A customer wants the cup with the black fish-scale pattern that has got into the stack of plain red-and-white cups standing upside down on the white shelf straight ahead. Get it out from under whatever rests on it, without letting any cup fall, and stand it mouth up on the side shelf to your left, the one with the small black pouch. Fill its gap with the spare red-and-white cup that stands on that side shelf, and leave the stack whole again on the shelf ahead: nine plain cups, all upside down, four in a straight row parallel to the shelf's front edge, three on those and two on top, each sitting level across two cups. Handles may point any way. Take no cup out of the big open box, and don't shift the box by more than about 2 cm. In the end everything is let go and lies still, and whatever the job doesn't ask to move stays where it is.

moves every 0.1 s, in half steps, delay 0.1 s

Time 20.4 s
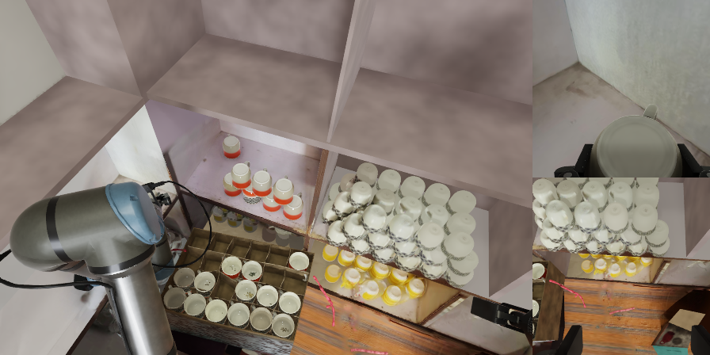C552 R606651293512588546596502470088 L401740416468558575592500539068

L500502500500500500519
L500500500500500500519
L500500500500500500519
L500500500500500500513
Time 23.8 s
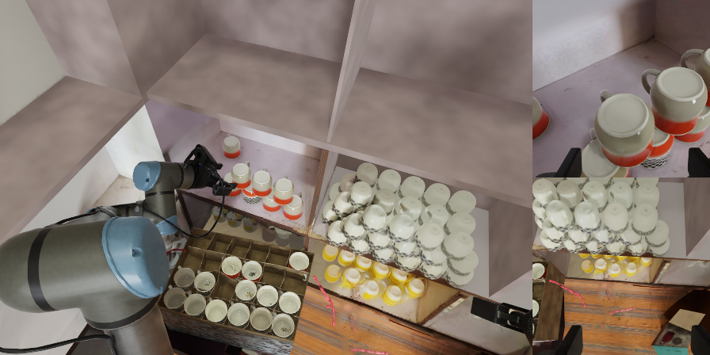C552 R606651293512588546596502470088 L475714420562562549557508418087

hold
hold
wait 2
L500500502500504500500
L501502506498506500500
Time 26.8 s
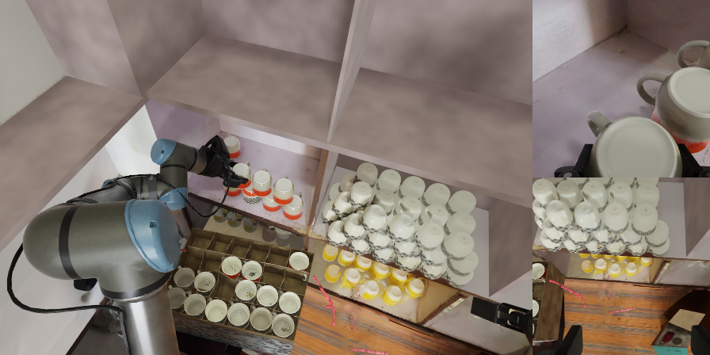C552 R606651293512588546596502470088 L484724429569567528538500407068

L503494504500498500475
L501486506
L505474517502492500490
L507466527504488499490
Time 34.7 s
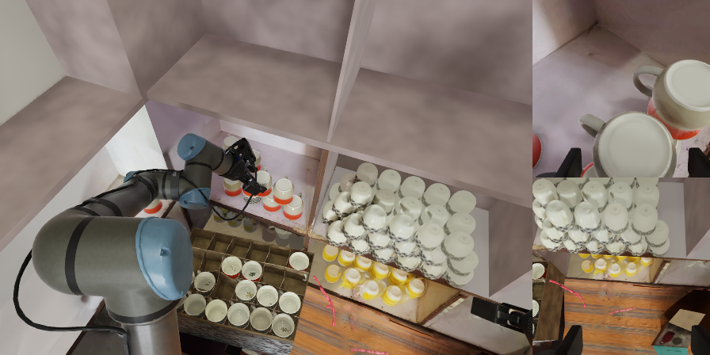C552 R606651293512588546596502470088 L500722420562575522534500406087

L509510503
L507508503
L505504503500500502460
L504502501500500502460
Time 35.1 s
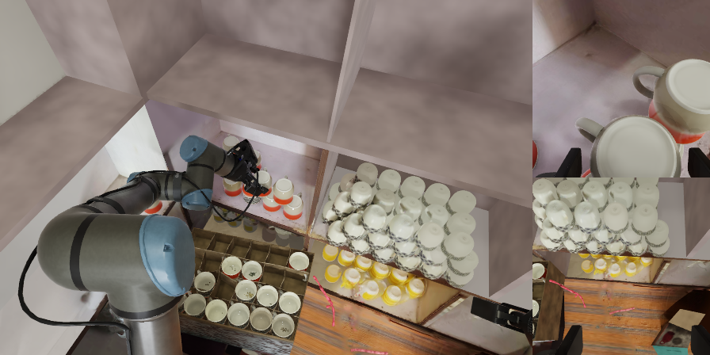C552 R606651293512588546596502470088 L502724420562575522534500406087

L502502502500500500460
L502502500500500500474
L502502500500500500476
L500502500500500500476
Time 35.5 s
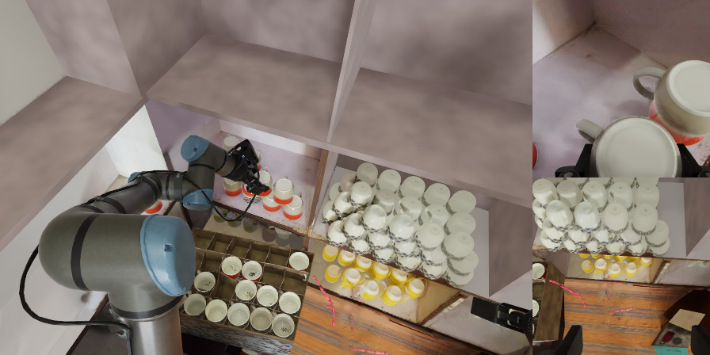C552 R606651293512588546596502470088 L502724421562575522534500406067

L498494502500500500476
L498488502
L500478510500498498490
L499470516501498496490
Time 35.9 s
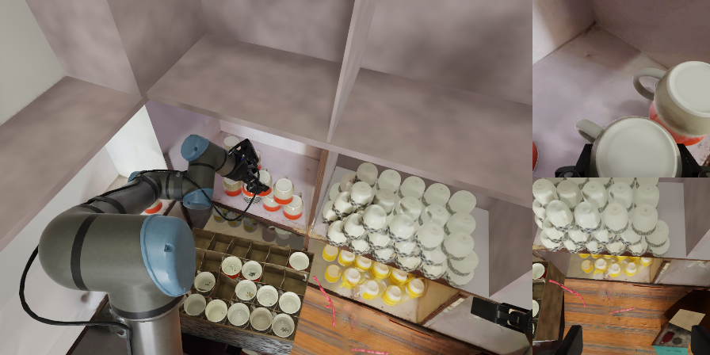C552 R606651293512588546596502470088 L502723421562575522534500406067

L498460533503496491490
L498456543504496489490
L498456547504494489490
L497466541503496491490
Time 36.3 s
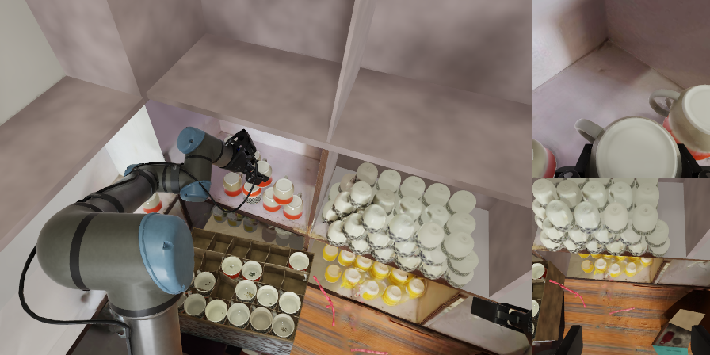C552 R606651293512588546596502470088 L502716427565572525536500407067

L498480525
L498492513
hold
hold
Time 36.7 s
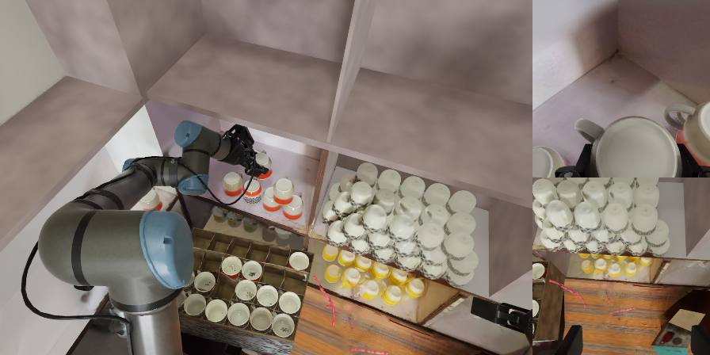C552 R606651293512588546596502470088 L502713431567570526537499407067

L509512517
L533544557499496504490
L565586600497492509490
L587616620498488511490
L591620607497490509490
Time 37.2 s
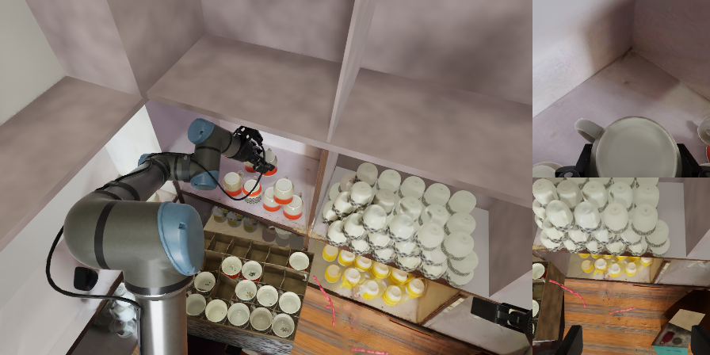C552 R606651293512588546596502470088 L509723443563572528540500408067

L568592573499492504490
L534546532
L509512506
L502500500
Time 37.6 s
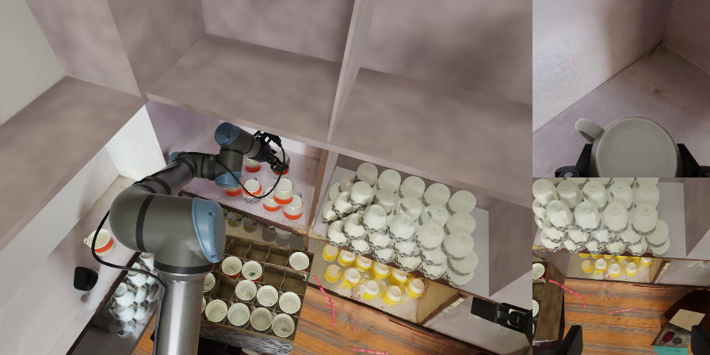C552 R606651293512588546596502470088 L519737455560574530544500410067

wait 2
L506504499498500502490
L512508500
L514514499496498503490
L510516498
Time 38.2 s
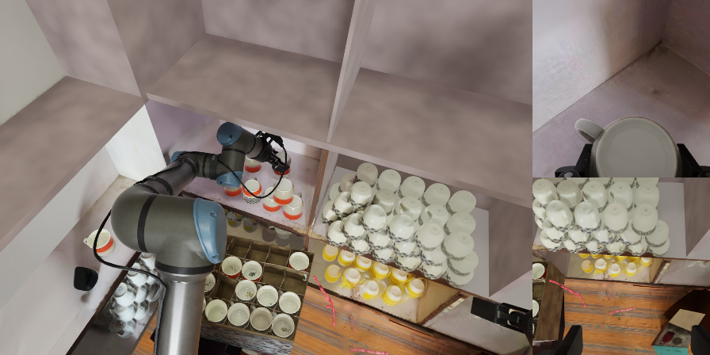C552 R606651293512588546596502470088 L521738455559575529544500410067

L504514499
L502510500
L500510500
L500508500
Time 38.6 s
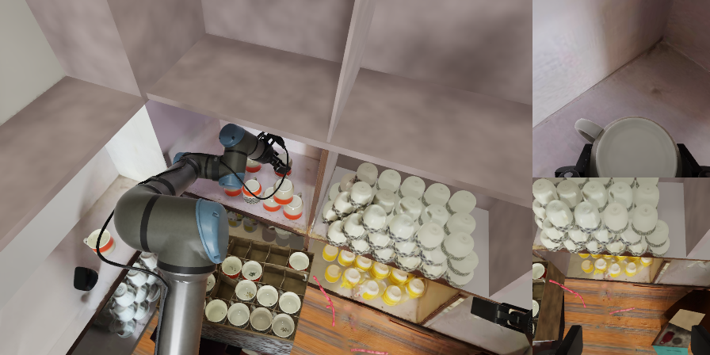C552 R606651293512588546596502470088 L521740455559575529545500411067

L500508500
L500508500
L500504500500500500520
L500502500500500500520
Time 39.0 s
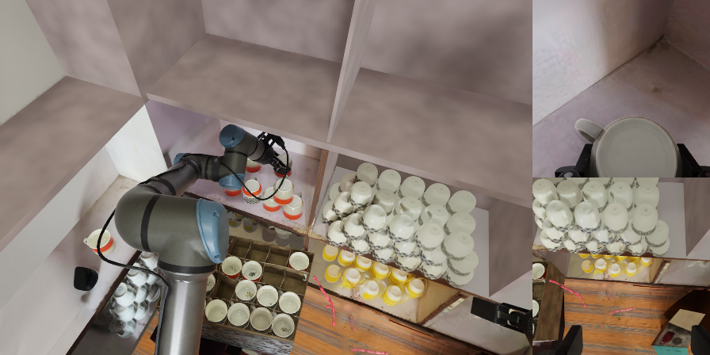C552 R606651293512588546596502470088 L521741455559575529545500411067

L500502498500500500520
L500502498500500500513
L495494495
L491486494
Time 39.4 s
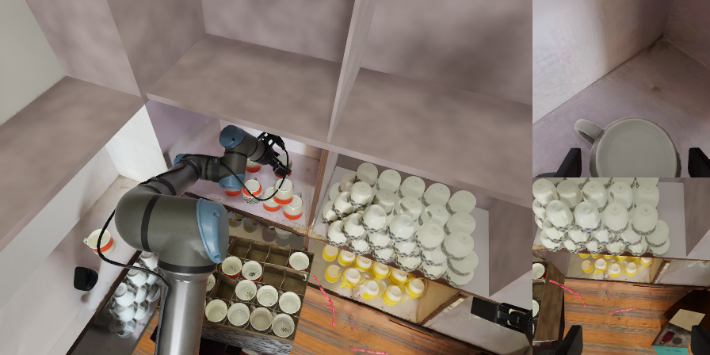C552 R606651293512588546596502470088 L521741454559575529545500411087

L479474487502498500500
L473468485502496498500
L461454475503490495500
L453446466505486493500
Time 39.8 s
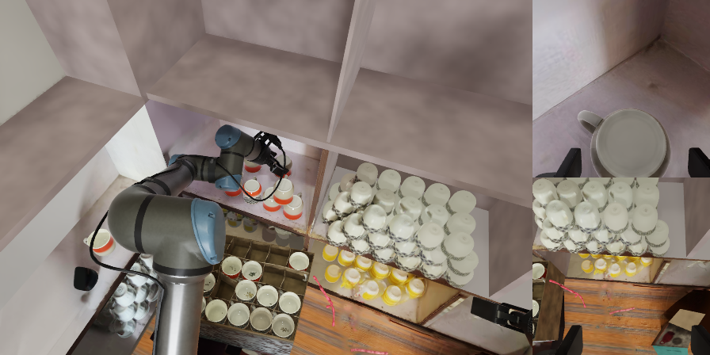C552 R606651293512588546596502470088 L518737452559575531546500411087

L438434448508478488500
L430428438512472486500
L437438442510472486500
L451452454508476488500
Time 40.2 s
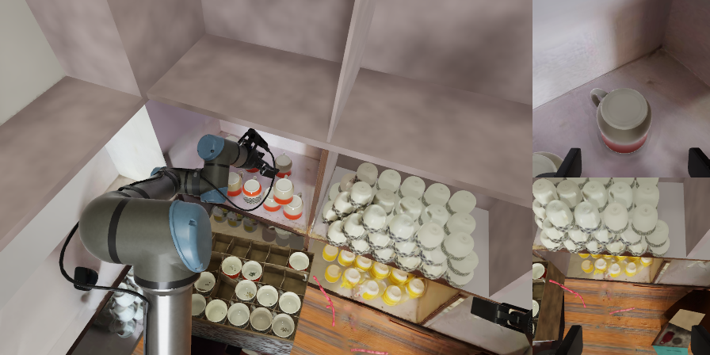C552 R606651293512588546596502470088 L507726442559569543558500419087

L475476476505488493500
L488488490504494497500
hold
hold
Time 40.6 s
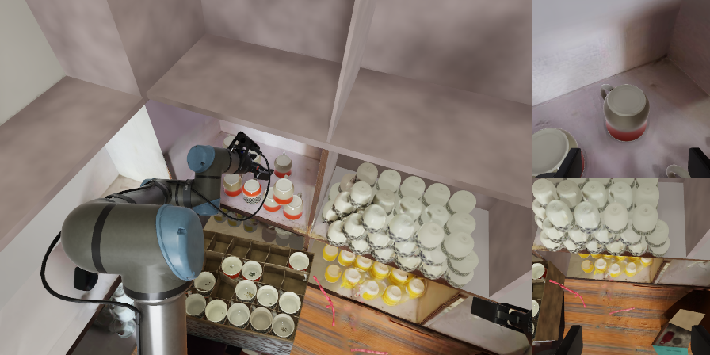C552 R606651293512588546596502470088 L503721438558565549565500424087

hold
hold
L485496495498498498500
L447492479491490497500
L394488452483478497500
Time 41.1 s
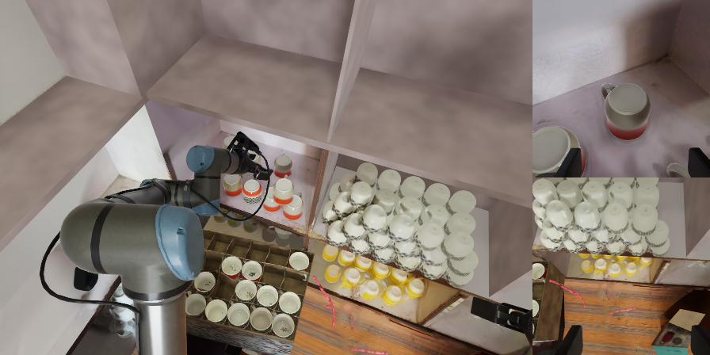C552 R606651293512588546596502470088 L501721438558565549566499424087

L347486420475466496500
L321490388469456496500
L316498359466450492500
L326510335464448490500
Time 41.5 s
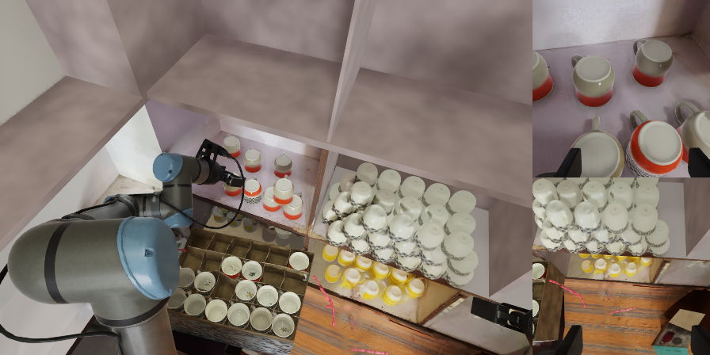C552 R606651293512588546596502470088 L474719422548572550580486442087

L350522322466450490500
L380530323468452490500
L412536341474458491500
L443532374480466491500
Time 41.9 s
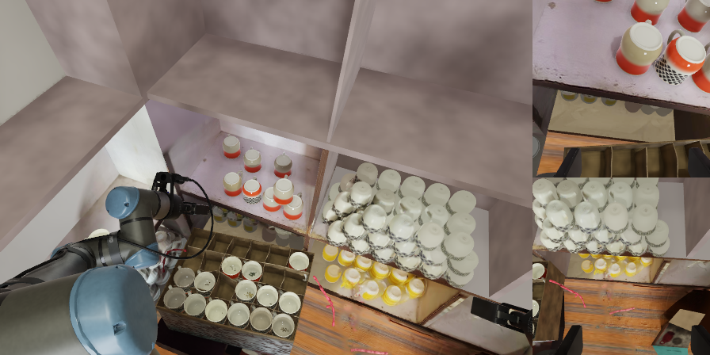C552 R606651293512588546596502470088 L448723390538580547592472474087

L467524421487480494500
L487510464493492497500
L496504491
hold
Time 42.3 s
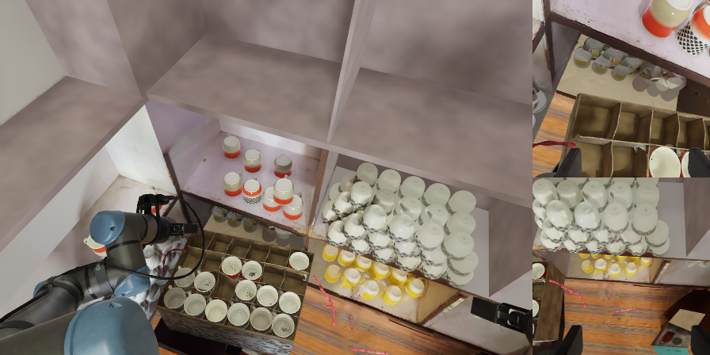C552 R606651293512588546596502470088 L442727376535582546594467487087

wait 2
R493502516500498500500
R468512561500492498500
R431526622499482496500
R381544674499474494500
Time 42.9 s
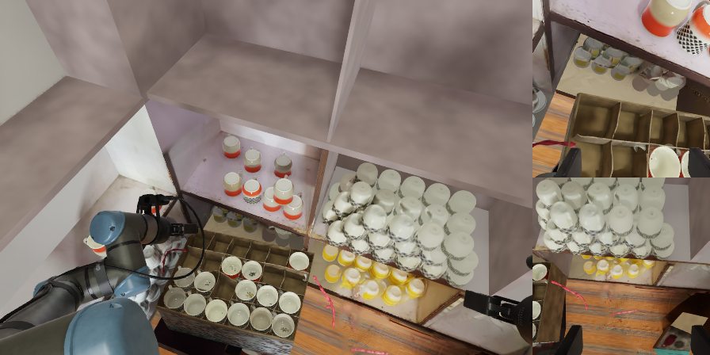C552 R602652300511588546596502473088 L442727376535582545594467487087

R332564703499468494500
R282588708499464492500
R347564632499476494500
R325576611499476494500
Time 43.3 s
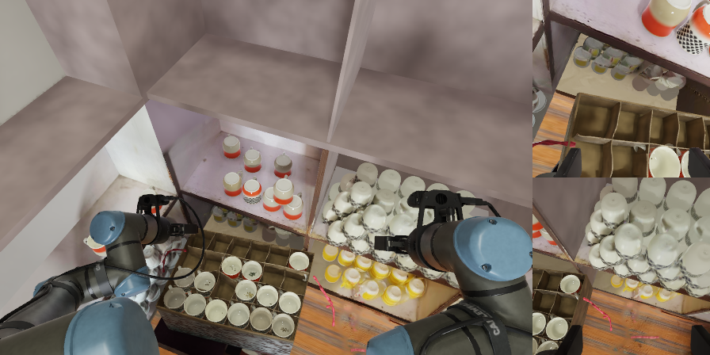C552 R572664334506588547600497493088 L442727376535582545594467487087

R289590603501474494500
R311582589501476496500
R324582559501478496500
R323584542503480495500
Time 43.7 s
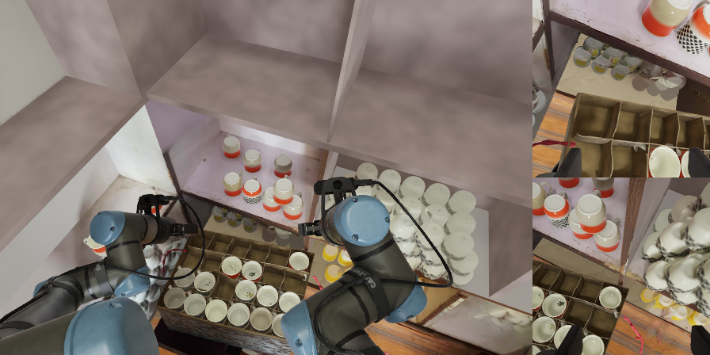C552 R539678351502588548600494508088 L442727376535582545594467487087

R289604538501476494500
R367566516502486498500
R442530504500492500500
R486506501
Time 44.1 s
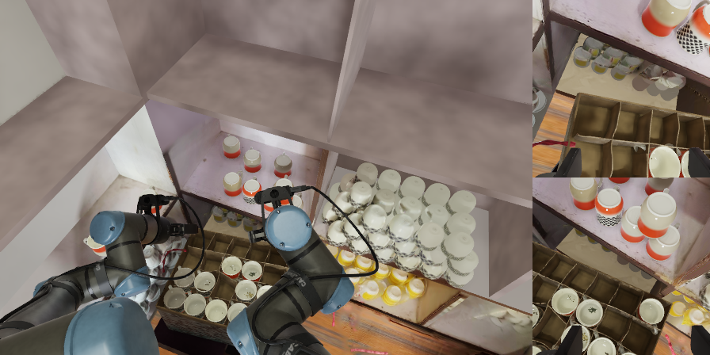C552 R510693356498587549598491519088 L442727376535582545594467487087

hold
hold
hold
R492504514
R473512552500492498500
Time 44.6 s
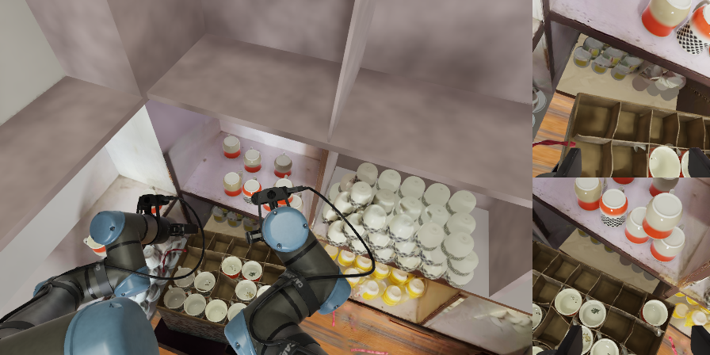C552 R509693357498587549598491520088 L442727376535582545594467487087

R446526603497484496500
R428548651497476496500
R423576681497472496500
R432604695499470496500
